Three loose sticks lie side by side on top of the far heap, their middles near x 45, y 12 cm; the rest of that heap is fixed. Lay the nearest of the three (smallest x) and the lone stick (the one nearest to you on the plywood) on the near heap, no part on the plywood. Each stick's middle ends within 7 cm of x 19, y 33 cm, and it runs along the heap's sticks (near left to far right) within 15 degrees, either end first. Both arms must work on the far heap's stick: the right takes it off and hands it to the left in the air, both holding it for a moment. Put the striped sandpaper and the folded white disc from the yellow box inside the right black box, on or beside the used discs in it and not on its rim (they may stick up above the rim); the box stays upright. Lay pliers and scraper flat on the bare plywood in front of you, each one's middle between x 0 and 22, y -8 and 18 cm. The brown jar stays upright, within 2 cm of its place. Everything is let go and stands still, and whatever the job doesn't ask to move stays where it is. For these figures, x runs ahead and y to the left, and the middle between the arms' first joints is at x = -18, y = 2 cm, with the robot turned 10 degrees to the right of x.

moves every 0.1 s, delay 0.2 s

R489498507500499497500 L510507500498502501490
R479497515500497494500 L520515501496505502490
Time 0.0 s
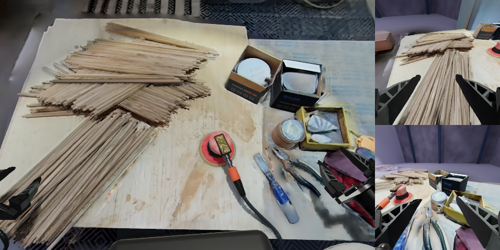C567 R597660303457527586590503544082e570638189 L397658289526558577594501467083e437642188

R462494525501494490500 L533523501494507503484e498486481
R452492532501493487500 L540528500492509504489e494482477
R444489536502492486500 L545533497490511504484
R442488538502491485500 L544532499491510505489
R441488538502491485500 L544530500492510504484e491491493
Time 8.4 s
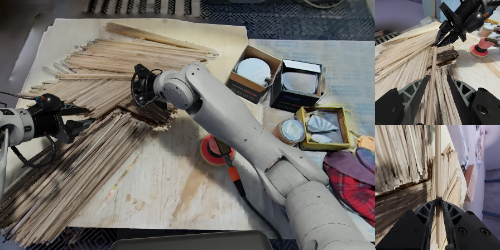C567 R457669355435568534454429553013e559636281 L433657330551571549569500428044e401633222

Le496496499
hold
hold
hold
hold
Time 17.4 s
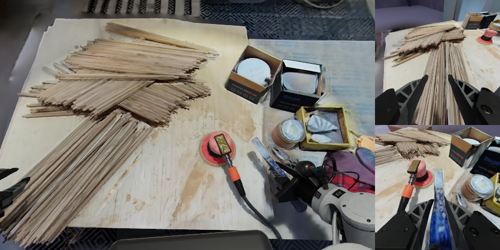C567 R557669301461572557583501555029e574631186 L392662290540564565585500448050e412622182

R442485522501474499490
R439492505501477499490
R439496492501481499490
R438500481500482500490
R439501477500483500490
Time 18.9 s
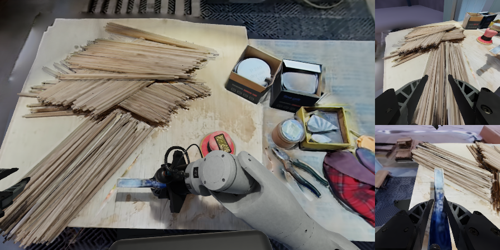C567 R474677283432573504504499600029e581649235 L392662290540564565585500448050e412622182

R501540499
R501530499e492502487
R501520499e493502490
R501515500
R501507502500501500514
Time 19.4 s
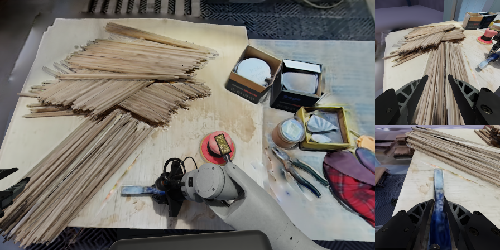C567 R474695282432573502504500600029e578650228 L392662290540564565585500448050e412622182

R501502501500501500514
R501500501500500500511
hold
R501500502
R501500502
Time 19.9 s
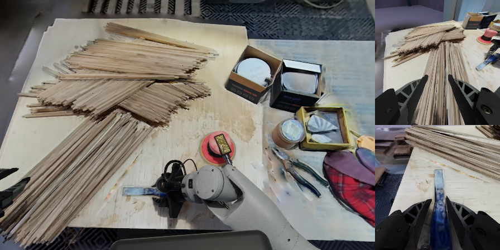C567 R474697282432573503504500600038e577650227 L392662290540564565585500448050e412622182

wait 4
R501487500
R501474500
R507456504
R515445506
R534452514502505500500
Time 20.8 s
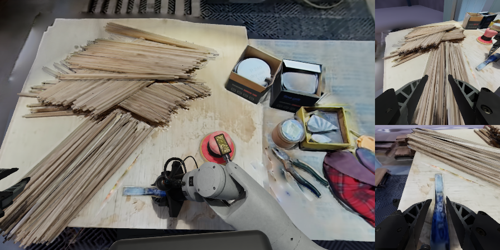C567 R475689282432573502504502600038e579650227 L392662290540564565585500448050e412622182

R550466519502510500500e521488481
R562482520501511500500e520485469
R565490521501511500500
R567494521500511499500
R566494520500510499500
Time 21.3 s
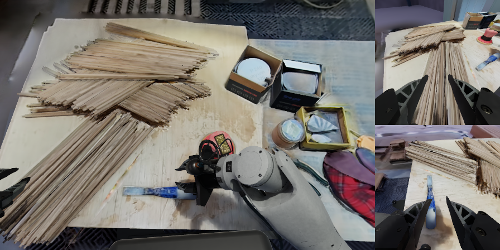C567 R500671292432572512518500598038e589644222 L392662290540564565585500448050e412622182

R568496518500511499500
R570499516500511499500
R570503510500511499500e512479474
R571506506500512499500e511477474
R571511498499512499511
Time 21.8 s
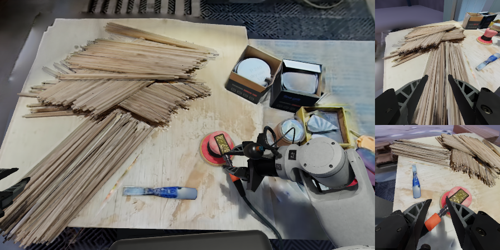C567 R533668302434571525535500594038e595636210 L392662290540564565585500448050e412622182

R570514493499512499511
R568517488499512500515
R566519484499511500511e500481477
R565520482498511500515e503479480
R566522480498511499511
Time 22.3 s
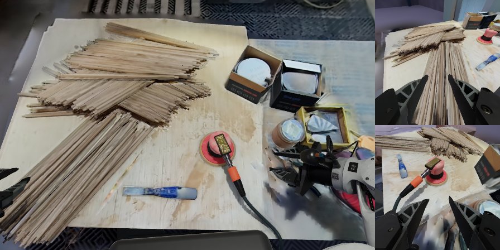C567 R568674300440571537552499585054e595628198 L392662290540564565585500448050e412622182

R562520482499511500515
R558519483499510500511
R544514487499508500515e509487497
R531510490499506500511e511485497
R515506493499502499507
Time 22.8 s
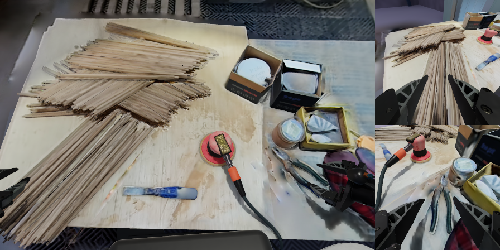C567 R597683293447571547566500575074e596623193 L392662290540564565585500448050e412622182

R505503497
hold
hold
R493507506
R486513513
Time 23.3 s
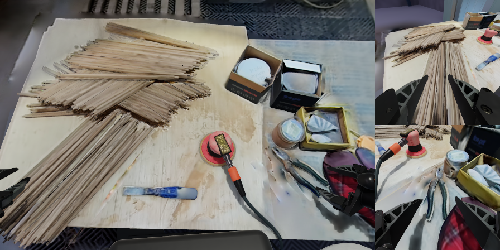C567 R601684292449572547567500574079e598621193 L392662290540564565585500448050e412622182

R480518517
R479520518500500501500
R484519513
R490517508
R494517504
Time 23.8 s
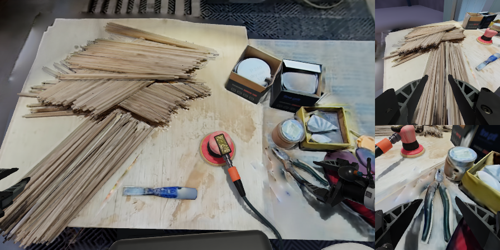C567 R593693299449571548568500573079e598624196 L392662290540564565585500448050e412622182

R495516503
R497510502499500500460
R499504501499500500460
R500501500500500499460
R500501499500500499460
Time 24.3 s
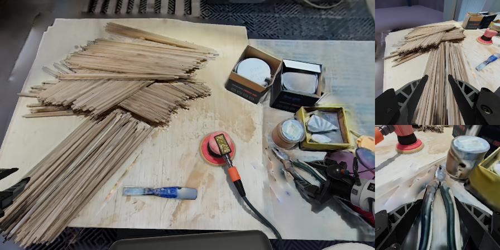C567 R591698300449572547568500573070e597627198 L392662290540564565585500448050e412622182

R500501499500500500460
hold
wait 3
R496490498
R491478496
R488456499
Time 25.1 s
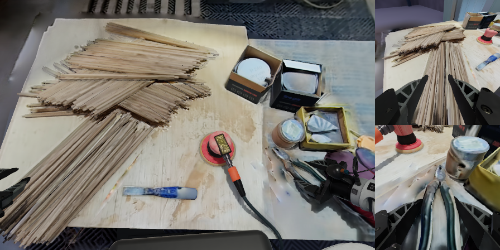C567 R591698299449572547568501573070e597626197 L392662290540564565585500448050e412622182

R489442501
R476443508501497499490
R463449514501494499490
R448462520502490500490
R442475524502489500490
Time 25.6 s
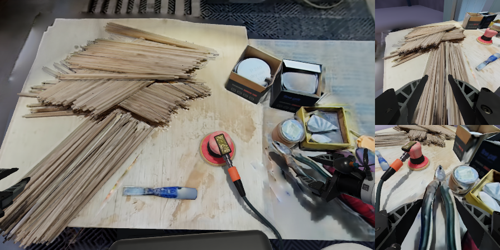C567 R580674300448573545566502575070e599622195 L392662290540564565585500448050e412622182

R436482523502488501490
R435482523502487501490
R434485518501487500490
R433486514501487500490
R431490506501486501490
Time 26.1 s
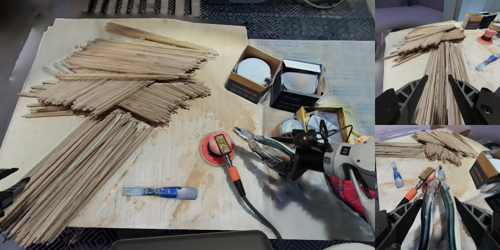C567 R550666310441573535551501586070e605624210 L392662290540564565585500448050e412622182

R431493502502485501490
R431496496501485501490
R432498493501486500490
R431499491501486501490
R431499490501485501490
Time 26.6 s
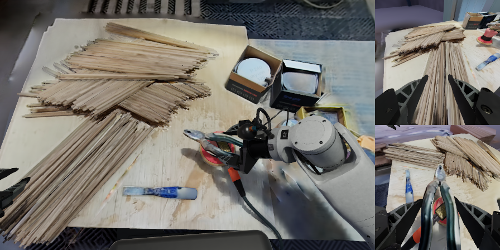C567 R516665309434573520530501595070e605630233 L392662290540564565585500448050e412622182

R435507490501485501490
R439513491501485501490
R458528493500491501490
R474539496500496501490
R490548497
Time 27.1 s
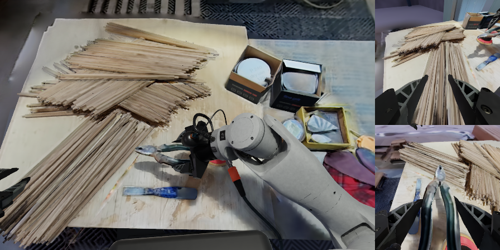C567 R486672304430572506507500600070e593640249 L392662290540564565585500448050e412622182

R496548496
R500539498
R499528497
R498517500
R499513499
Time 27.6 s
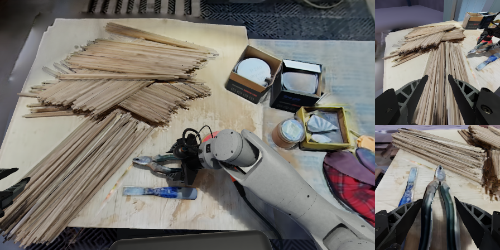C567 R484692303431572504507500600070e588644246 L392662290540564565585500448050e412622182

R498505500501500501514
R499500499500500501513
R499499499500500500510
hold
hold
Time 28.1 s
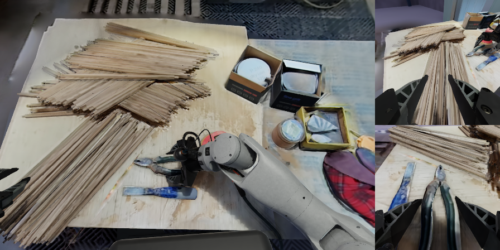C567 R484697303431572505507500600079e587645245 L392662290540564565585500448050e412622182

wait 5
R500487500
R500474500
R503455503
R505443504
R520441510502500500500
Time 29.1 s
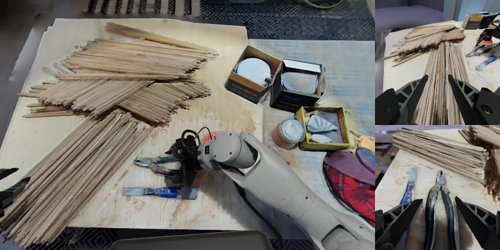C567 R484687302431572504507502600079e589643247 L392662290540564565585500448050e412622182

R535446514501501498500
R552464520501502496500
R559477521502502496500
R565487522501503494500
R566490521500502494500
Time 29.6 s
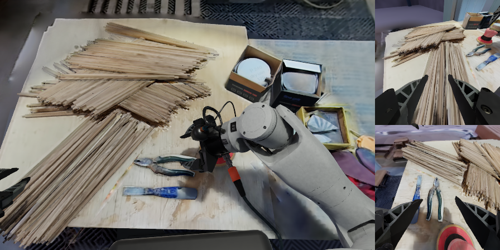C567 R503665309433574505508501600079e599633250 L392662290540564565585500448050e412622182

R567493520500502495500
R568494519500503495500
R568497516500503493500e524463491
R568498515500503492500e522461493
R569500514499503492500
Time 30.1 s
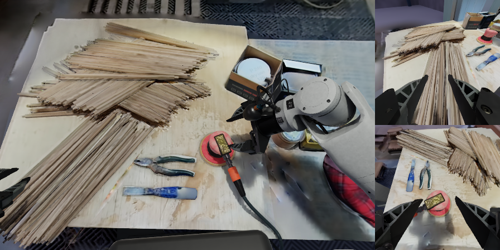C567 R535661319441580506510500599079e612619246 L392662290540564565585500448050e412622182

R569501512499503493500
R569502511499504492500
R569502511499504492500e509471498
R568504511500503492500e507476501
R570506510499503492500
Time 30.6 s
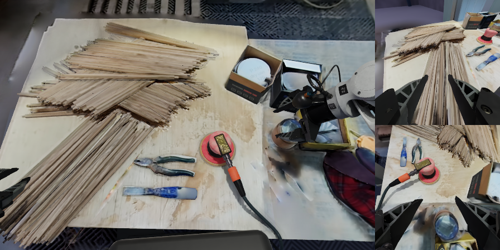C567 R570662326452588508514499599079e619605244 L392662290540564565585500448050e412622182

R568510508499503493490
R566511510500503493490
R561513507499503493484
R557513507499503494488e497502514
R543510505500502496484e498498512
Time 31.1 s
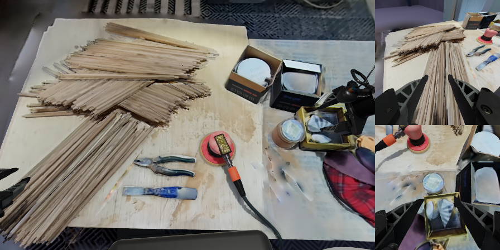C567 R604667331466594509518497598068e619602247 L392662290540564565585500448050e412622182

R532507504500502497488
R515503503500501499493
R504501501
hold
hold
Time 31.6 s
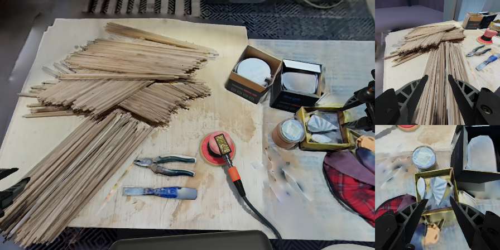C567 R617670334470595509520497598055e618603251 L392662290540564565585500448050e412622182

hold
R498511501
R495523502500498500500
R493530501499497500500
R494529501499498500500
R495522501e499501504
R496516501e500497502
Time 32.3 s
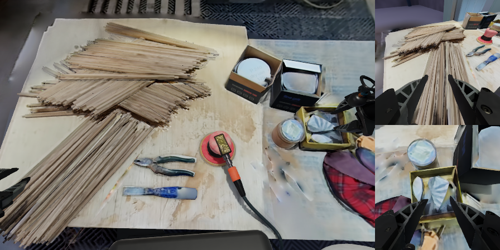C567 R615681334470595508517497598055e616606253 L392662290540564565585500448050e412622182

R499514499
R497513501
R496514501
R496514500
R498509499500500500460
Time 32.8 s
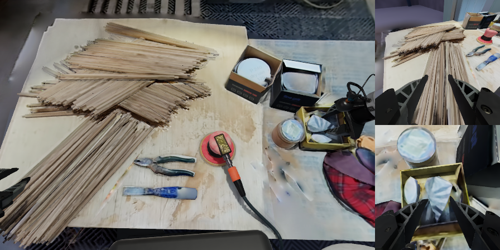C567 R613688335470595508517497598055e615608254 L392662290540564565585500448050e412622182

R500504499500500500460
R501501500500500499460
R501500500500500499464
R501500500500500500464
R501500499500500500464
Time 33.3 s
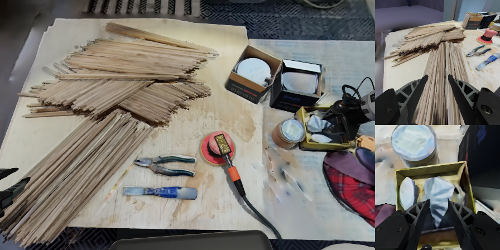C567 R612690335470595508517497599037e615609255 L392662290540564565585500448050e412622182

hold
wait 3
R501490500
R501479500
R500465502
R499458503
